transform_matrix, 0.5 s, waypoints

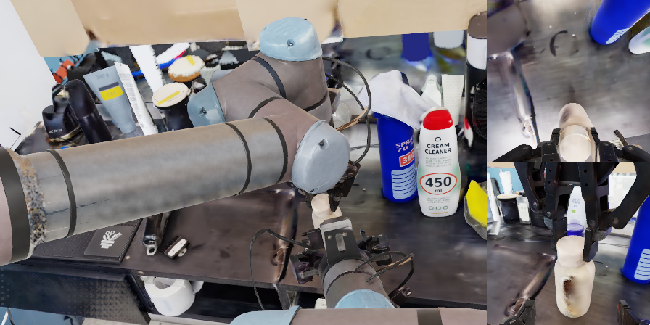R 592 194 79, 66 55 -51, 64 -77 0, 87. L 622 223 138, -1 -1 -100, 13 -99 1, 35. Camera 87 -176 844, 53 54 -66, 54 -81 -23
right matrix: 0.391 0.641 0.660 0.592 0.324 -0.767 0.554 0.194 0.862 -0.003 -0.507 0.079; gripper: 0.087
left matrix: 0.992 0.129 -0.007 0.622 0.129 -0.992 -0.009 0.223 -0.008 0.008 -1.000 0.138; gripper: 0.035

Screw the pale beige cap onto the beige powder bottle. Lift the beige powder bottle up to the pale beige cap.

right matrix: 0.385 0.643 0.662 0.590 0.322 -0.766 0.557 0.192 0.865 -0.002 -0.502 0.085
left matrix: 0.975 0.217 -0.050 0.744 0.216 -0.976 -0.029 0.381 -0.055 0.017 -0.998 0.141; gripper: 0.000
